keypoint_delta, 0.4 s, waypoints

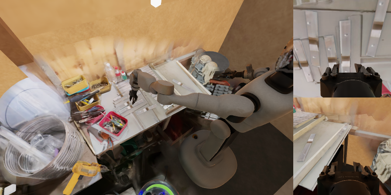R 714 929 924, -62 57 54, 65 -1 76, 45. L -140 1006 667, -23 96 -14, 51 0 -86, 45. Camera 1079, -1 81 58, 100 1 0

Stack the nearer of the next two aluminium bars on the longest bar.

R500500500497500497503500503 L494503499504500496498500503
